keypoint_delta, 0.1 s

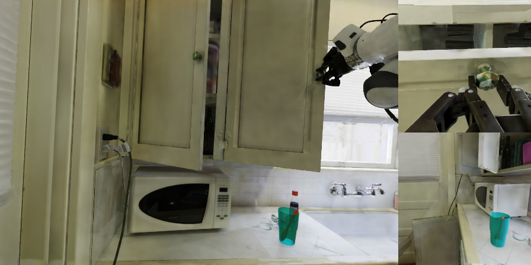R 448 -242 731, -2 3 100, -1 100 -3, 29. Camera 476, 0 0 100, 100 -5 0

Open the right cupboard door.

R445500420507522498507464501
